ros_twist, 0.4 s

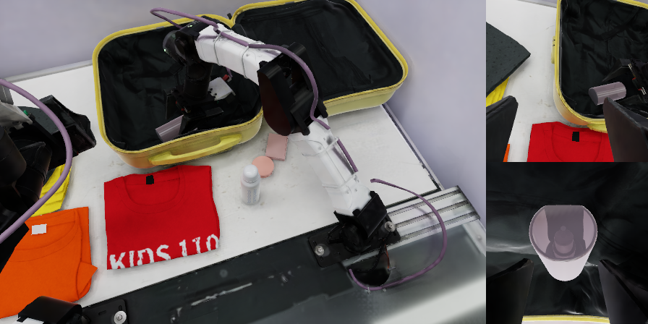R 399 5 63, -11 31 -95, -96 -28 2, 66. L 293 202 267, 97 -8 -24, -2 -97 25, 91. Camera -117 -8 719, 47 -15 -87, -31 -95 -1

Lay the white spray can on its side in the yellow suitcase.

right_twist: {linear: {x: -0.042, y: -0.040, z: 0.145}, angular: {x: -0.29, y: -0.41, z: 0.21}}
right_gripper: {position: 0.065}
left_twist: {linear: {x: 0.000, y: 0.000, z: 0.000}, angular: {x: 0.00, y: 0.00, z: 0.00}}
left_gripper: {position: 0.091}
